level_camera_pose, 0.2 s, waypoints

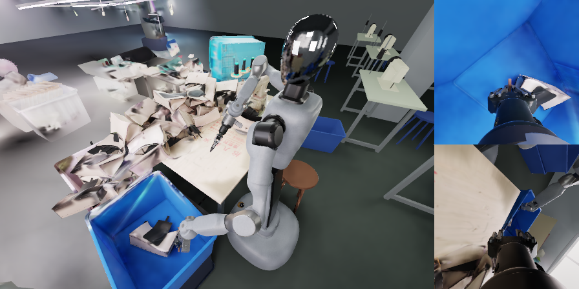R -28 737 766, -50 72 -49, -6 -59 -80, 44. L -227 1190 357, -32 95 -2, -95 -32 -5, 11. Camera 928, 1 67 74, 100 -1 0
R493684442450572451494441420044 L443798339468595498405468495011

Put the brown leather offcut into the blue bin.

R493684442450572451493441419045 L444802339469595498405469495040
